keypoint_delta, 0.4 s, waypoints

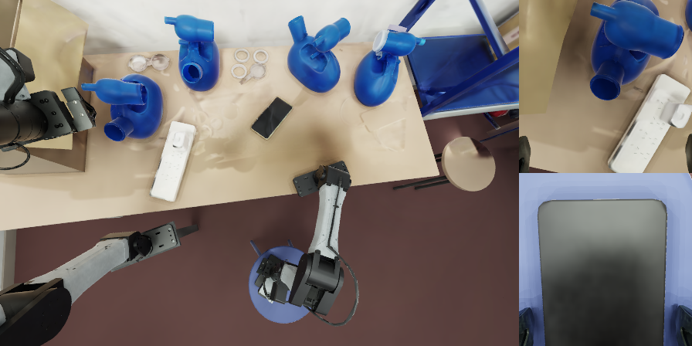R 134 1001 -268, -17 95 -28, -85 0 52, 93. L -342 405 178, -16 88 46, 94 -1 34, 98. Camera 728, 9 98 19, 100 -9 0

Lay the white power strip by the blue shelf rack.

R499494494502501497494499503 L500500500
